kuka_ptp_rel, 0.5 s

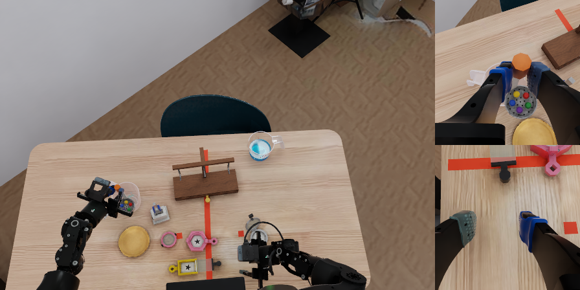R joints 25 59 -72 86 14 32 12, 164 -101 73, 3 65 -76, 100 -7 -2, 45. L joints -20 -64 30 83 -62 -18 17, 367 258 224, 76 -32 -57, -40 -92 -1, 17. Camera -29 -26 1299, 44 -2 -90, -6 -100 -1

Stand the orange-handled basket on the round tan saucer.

R: GRIP(44.1)
L: PTP_REL {A1 11.10, A2 -9.82, A3 0.25, A4 4.92, A5 2.62, A6 -8.15, A7 -12.87}
L: GRIP(0.0)
